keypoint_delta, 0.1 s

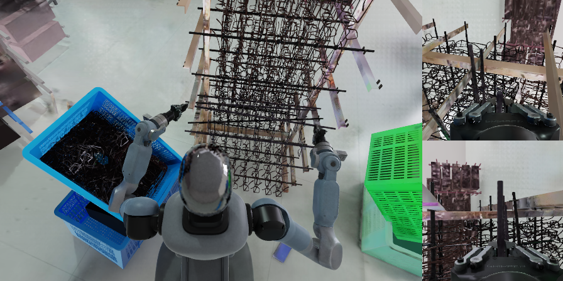R 563 882 705, 21 32 92, -6 95 -31, 13. L -115 887 844, 57 24 78, 5 -96 26, 13. Camera 1676, 2 82 57, 100 -2 0

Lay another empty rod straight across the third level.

R502499501489514497491489505 L496498463490513503492488510
